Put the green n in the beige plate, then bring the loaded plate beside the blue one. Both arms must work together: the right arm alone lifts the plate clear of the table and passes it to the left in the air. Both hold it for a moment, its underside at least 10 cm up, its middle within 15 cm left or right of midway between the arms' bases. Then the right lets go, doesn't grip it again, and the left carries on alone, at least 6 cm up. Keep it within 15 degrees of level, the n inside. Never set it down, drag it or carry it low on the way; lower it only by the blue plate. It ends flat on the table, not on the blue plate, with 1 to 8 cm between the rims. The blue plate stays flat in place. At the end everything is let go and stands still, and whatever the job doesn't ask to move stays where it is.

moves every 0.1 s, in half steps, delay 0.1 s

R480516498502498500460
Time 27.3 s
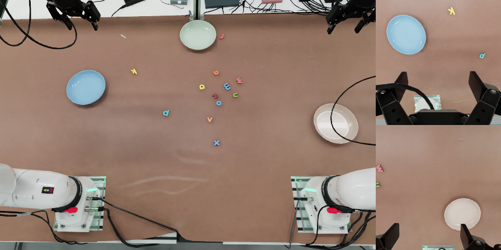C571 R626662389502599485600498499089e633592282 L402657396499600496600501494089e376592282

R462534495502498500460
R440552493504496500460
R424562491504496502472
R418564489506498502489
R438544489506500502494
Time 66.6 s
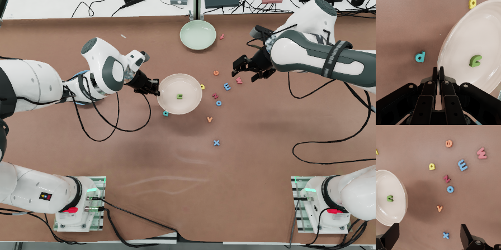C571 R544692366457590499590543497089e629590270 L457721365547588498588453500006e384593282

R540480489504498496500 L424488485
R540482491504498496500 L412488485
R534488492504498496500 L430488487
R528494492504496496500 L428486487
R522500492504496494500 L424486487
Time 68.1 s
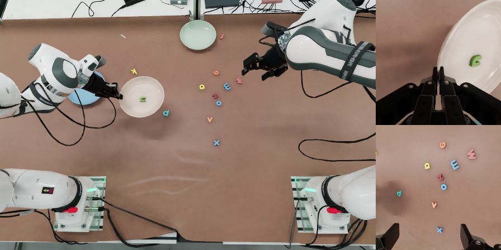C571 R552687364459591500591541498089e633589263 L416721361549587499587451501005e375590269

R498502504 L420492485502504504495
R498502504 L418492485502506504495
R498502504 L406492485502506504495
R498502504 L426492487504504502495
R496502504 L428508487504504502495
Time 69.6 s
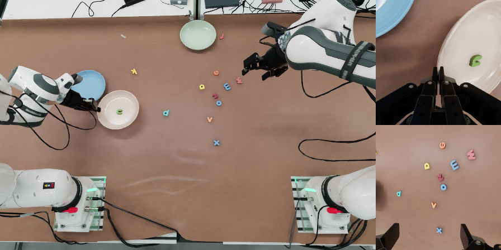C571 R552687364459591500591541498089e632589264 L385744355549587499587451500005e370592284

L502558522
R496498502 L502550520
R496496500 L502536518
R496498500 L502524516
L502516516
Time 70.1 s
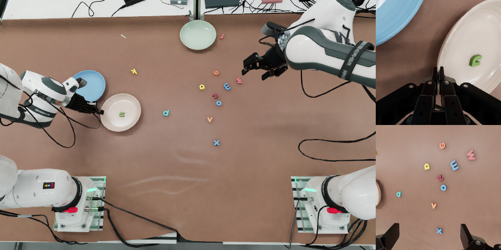C571 R552687364459591500591541498089e632589264 L385752356549587499587451500005e370596294

L502512516
L500510514
L500512514
L502512510
L502510506
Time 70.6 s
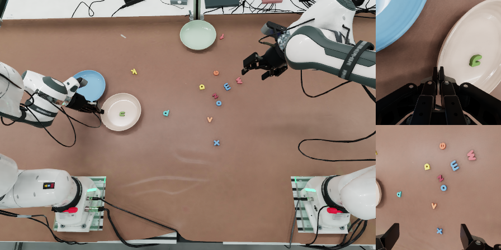C571 R552687364459591500591541498089e632589264 L385753357548588500588452499005e370596295

L500508504500502500519
L498504502500500500519
L498502500498500500519
L498502498498500500509
hold
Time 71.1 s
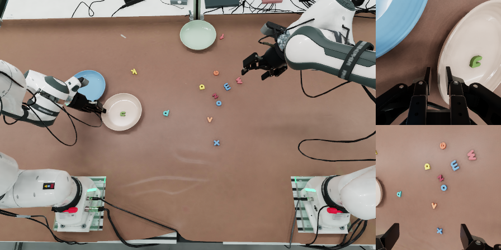C571 R551687364459591500591541498089e632589264 L386754358548588499588452498024e370597297

hold
L498498498
hold
hold
hold
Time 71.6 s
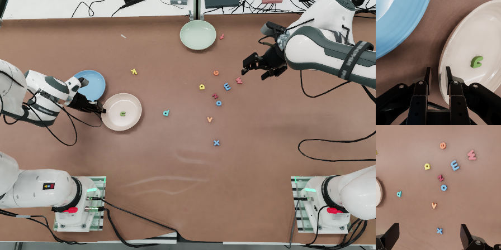C571 R551687364459591500591541498089e632589264 L385754358548588499588452499024e370597296

hold
L490478498
L480460498
L470434498500500500540
L464408498502500500540
L466402496502498500540
L476400492502498498540
L484410486502498500540
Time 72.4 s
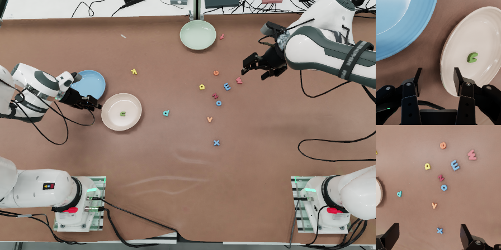C571 R551687364459591500591541498089e632589264 L380745360548588498588452498055e369594290

L490424480502498500528
L492438478500498502516
L492448476
L490460476
L490466478
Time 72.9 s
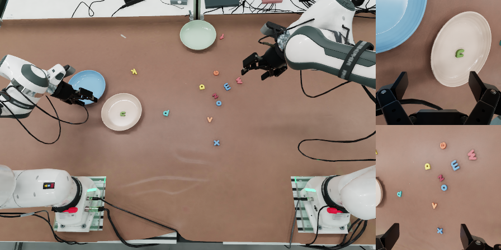C571 R551687364458591500591541498089e632589264 L380734361548588499588452498088e369591280

L490468478
L490468478
L490466478
L490466480
L490470480
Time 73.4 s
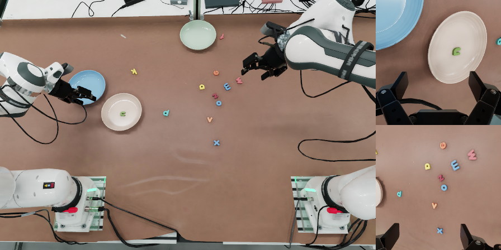C571 R551687364458591500591541498089e632589264 L380731361548588498587452498088e369591277

L490476480
L490480480
L490484480
L488486478
L492486482
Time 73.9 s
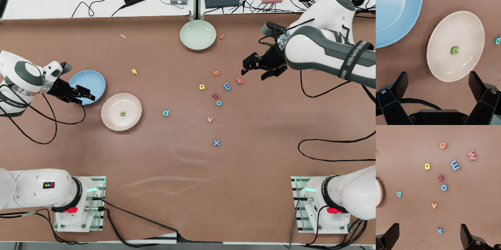C571 R551687364458591500591541498089e632589264 L379729360548588498588452499088e369590275

L496490488
L500494494
hold
hold
L500504504
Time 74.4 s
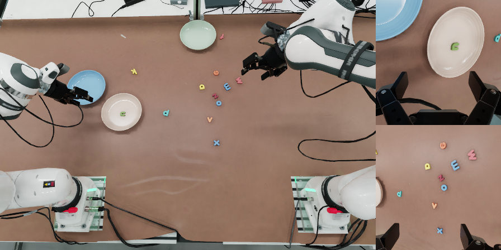C571 R551687364458591500591541498089e632589264 L379727358548588499588452499088e369590270

L498504504
L498504504
L498504504
L498504504
L498504504
L498504504
L498504504
L498504504
L498504504
L498504504
L500504504
L500504504
L500502506
L500502504
hold
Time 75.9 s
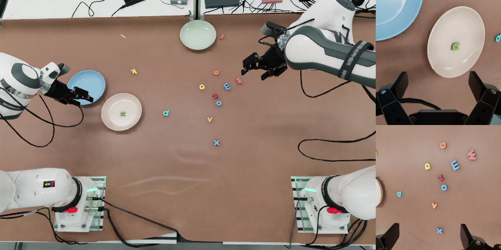C571 R551687364458591500591541498089e632589264 L379727358548588499588452499088e369590271

hold
hold
hold
hold
hold
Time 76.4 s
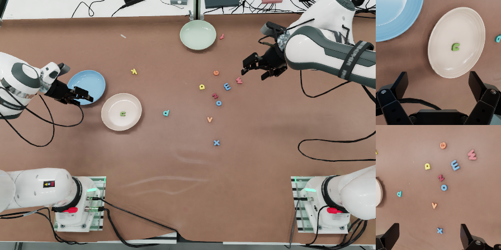C571 R551687364458591500591542498089e632589264 L378727358547588499588453499088e369590272

hold
hold
hold
hold
hold
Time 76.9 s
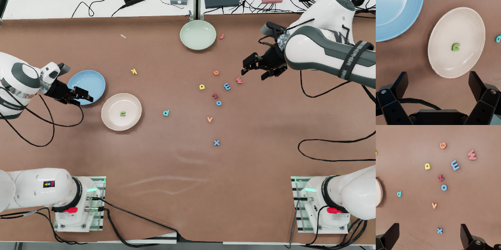C571 R551687364458591500591542498089e632589264 L378727358547588499588453499088e369590272

hold
hold
hold
hold
hold
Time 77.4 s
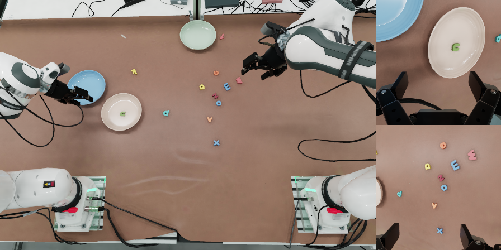C571 R551687364458591500591542498089e632589264 L378727358547588499588453499088e369590272

done
